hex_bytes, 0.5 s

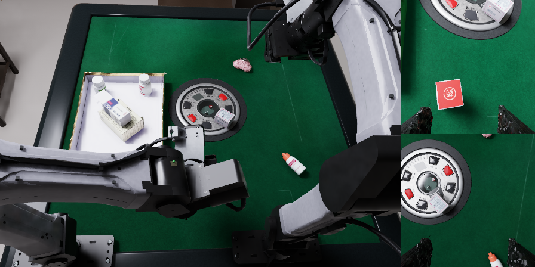R 200 426 465, -8 90 43, 98 1 18, 58. L 33 570 272, 15 73 66, 98 -21 1, 50. Camera 704, 6 85 52, 100 -7 0

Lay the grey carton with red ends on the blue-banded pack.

80A8067F38028147FE61274481584B81E83980D78C
